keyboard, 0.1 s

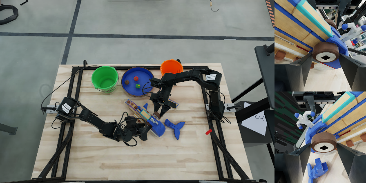R 112 930 295, -34 35 -87, -51 71 49, 51. L 42 940 223, 85 36 38, 52 -70 -49, 51. Camera 1021, -1 90 43, 100 2 0

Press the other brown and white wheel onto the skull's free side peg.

R> a2 f2 s1 x15 L> x16
